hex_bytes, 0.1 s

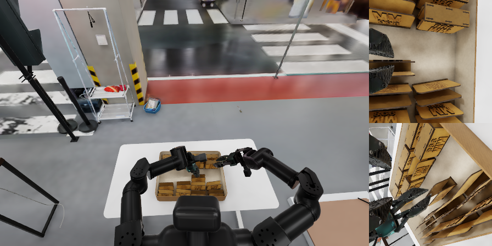R 199 1035 617, -71 67 22, -54 -31 -78, 49. L 92 1162 599, 41 91 1, 3 -1 -100, 14. Camera 1249, -1 72 69, 100 1 0

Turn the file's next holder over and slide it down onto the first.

8127FB7FF7D179B86D7A17F97FC810820801804FFF
